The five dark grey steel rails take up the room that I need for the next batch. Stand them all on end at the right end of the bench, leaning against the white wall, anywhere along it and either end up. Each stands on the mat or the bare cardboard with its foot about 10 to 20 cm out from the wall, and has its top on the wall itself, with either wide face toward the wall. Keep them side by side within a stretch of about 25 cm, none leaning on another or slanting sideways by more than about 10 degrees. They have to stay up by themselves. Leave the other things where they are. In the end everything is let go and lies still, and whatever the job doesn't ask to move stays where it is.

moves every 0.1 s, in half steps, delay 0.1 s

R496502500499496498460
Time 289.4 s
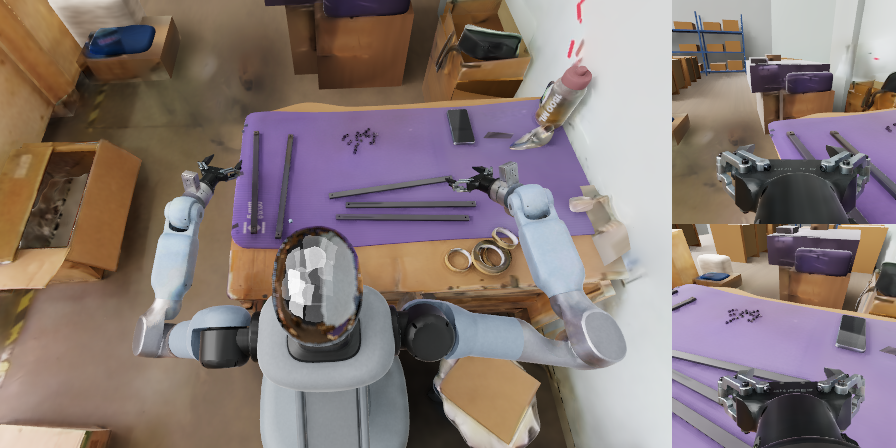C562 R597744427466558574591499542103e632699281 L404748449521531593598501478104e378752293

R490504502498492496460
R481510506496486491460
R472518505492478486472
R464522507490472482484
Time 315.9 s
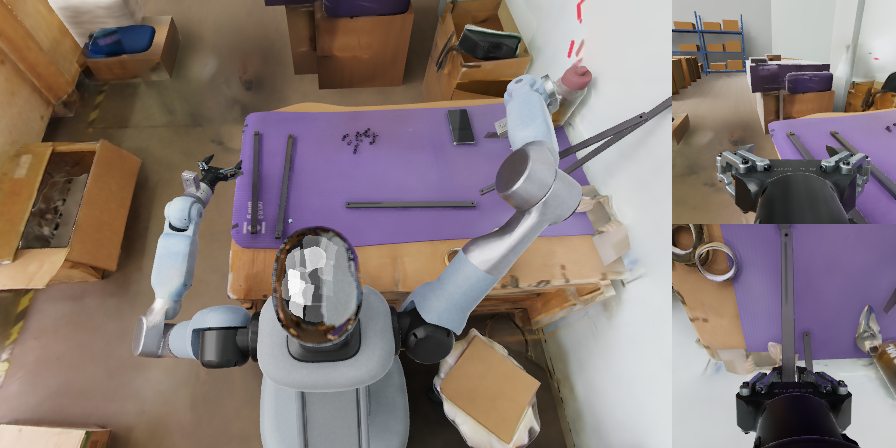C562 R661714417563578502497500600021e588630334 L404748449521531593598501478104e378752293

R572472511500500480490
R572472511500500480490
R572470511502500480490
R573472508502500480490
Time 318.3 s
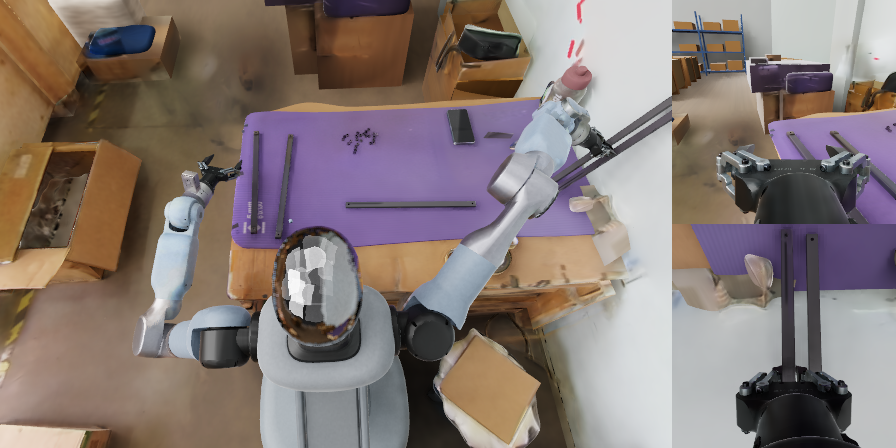C562 R709716423587549504495500600021e595652349 L404748449521531593598501478104e378752293

R503498501
R503496501
R503496501
R503496501
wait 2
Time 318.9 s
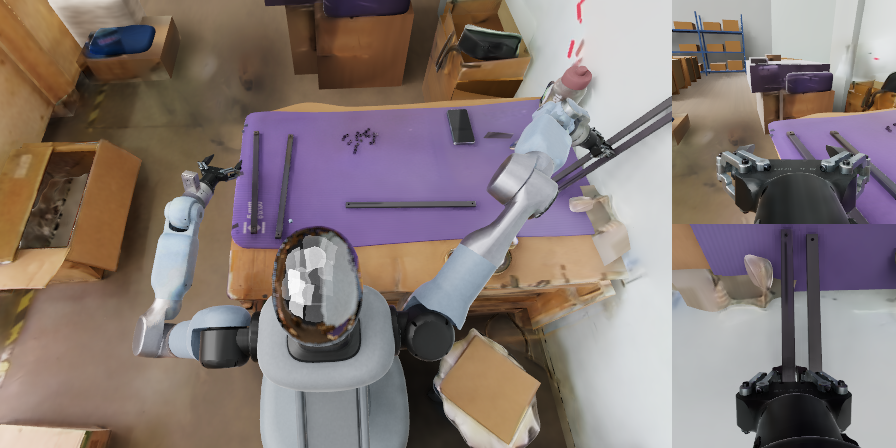C562 R709717423587549505495500600021e595653349 L404748449521531593598501478104e378752293

hold
R500500500499500498517 L500500500500500500460
R500500500499500498517 L500500500500500500460
R500500500500500500514 L500500500500500500460
R499502498500500500505 L500500500500500500473
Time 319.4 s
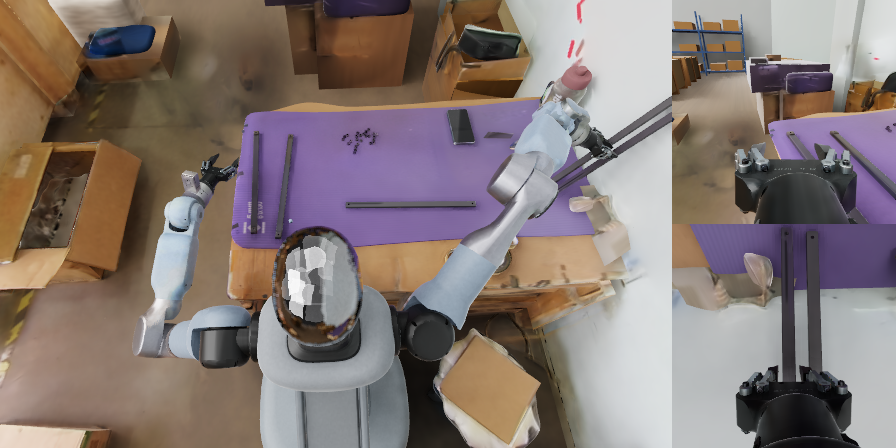C562 R710716423587549504495500600034e595653349 L404748449521531593598501478068e378752293

L500500500500500500485
L500500500500500500494
hold
hold
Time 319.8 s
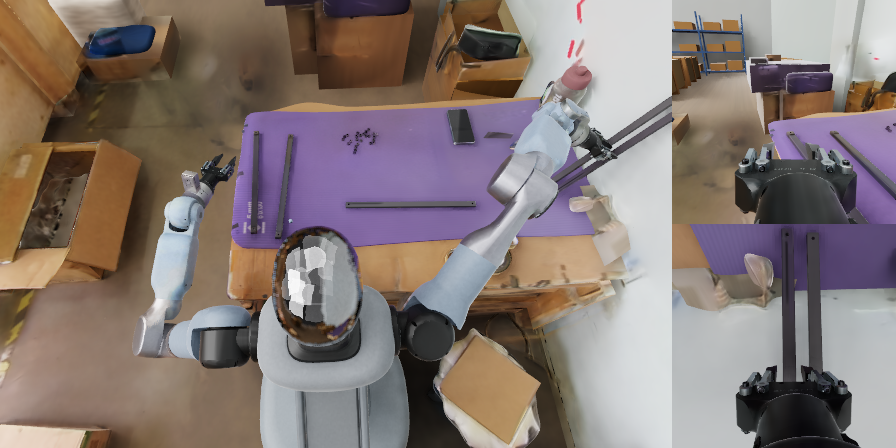C562 R710717423587549504495500600037e595652349 L404748449521531593598501478047e378752293

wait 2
R492496501
R485492500
R470486500 Le476474495
R457484496 Le470466495
R445490497500500504500
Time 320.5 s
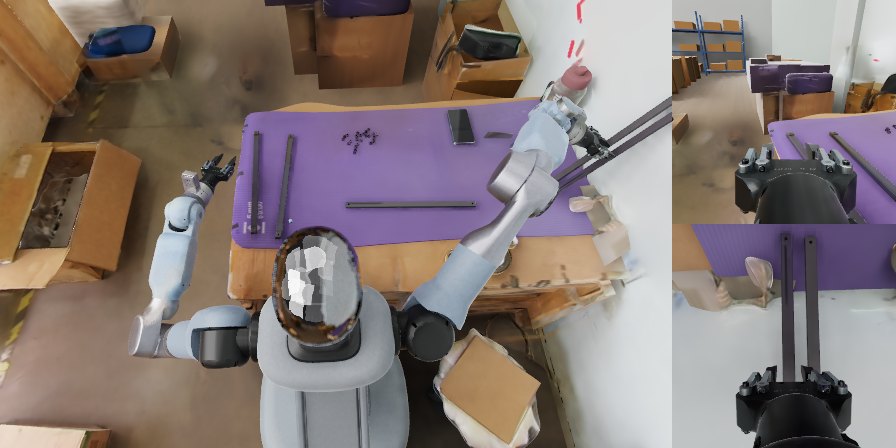C562 R705714423587548505495500600037e593649348 L404747449521530593598500478047e376750293

R437498494499500509500
R432512494499500513509 Le474468496
R429524497499500518509 Le467460494
R431530497499500518507
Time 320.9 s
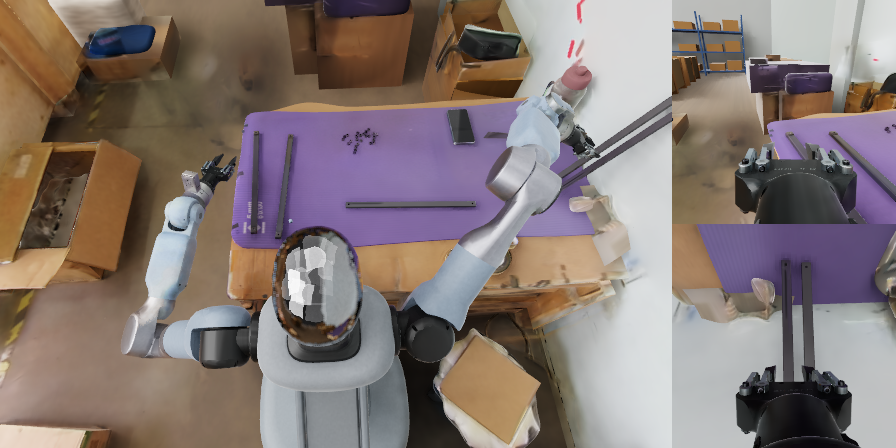C562 R693714422584554504495500600042e590642345 L404747449521530593598501478047e373747292

R431530497499500518500
R429530496500500520500
R429530497500500520500 Le472462496
R429528497499500518500 Le471458497
